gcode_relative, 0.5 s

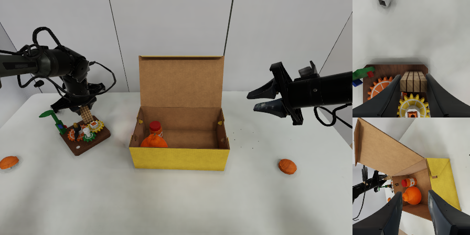R 385 -215 197, 50 67 -55, -19 -54 -82, 35. L 512 307 77, 30 29 -91, 70 -72 0, 32. Camera 15 -16 491, 73 1 -68, -1 -100 -2

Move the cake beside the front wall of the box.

T1 G91 G1 X0.0 Y0.0 Z0.0 A0.0 B0.0 C0.0 S34.5
T2 G91 G1 X-48.5 Y-19.8 Z26.6 A-0.3 B-0.7 C-5.1 S0.0
